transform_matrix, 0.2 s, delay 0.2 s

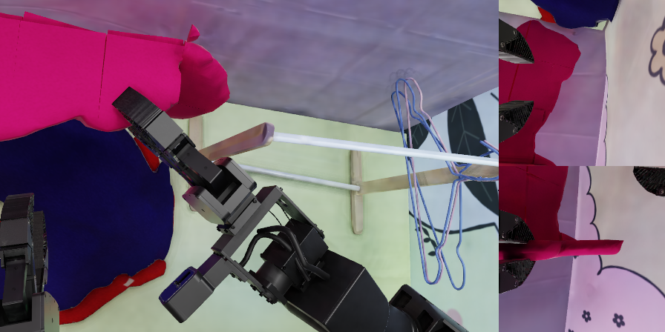R 427 204 487, 64 77 6, -10 1 99, 15. L 324 306 356, 94 13 -32, 31 14 94, 46. Camera 273 226 923, 21 -33 -92, 0 -94 34
right matrix: -0.761 -0.105 0.640 0.427 0.643 0.011 0.766 0.204 -0.088 0.994 0.059 0.487; gripper: 0.015
left matrix: -0.163 0.305 0.938 0.324 0.982 0.139 0.125 0.306 -0.092 0.942 -0.322 0.356; gripper: 0.046

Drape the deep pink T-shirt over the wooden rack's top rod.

right matrix: -0.775 -0.003 0.632 0.440 0.632 0.003 0.775 0.188 -0.005 1.000 0.000 0.538; gripper: 0.000
left matrix: -0.162 0.316 0.935 0.314 0.982 0.141 0.122 0.305 -0.093 0.938 -0.333 0.329; gripper: 0.047
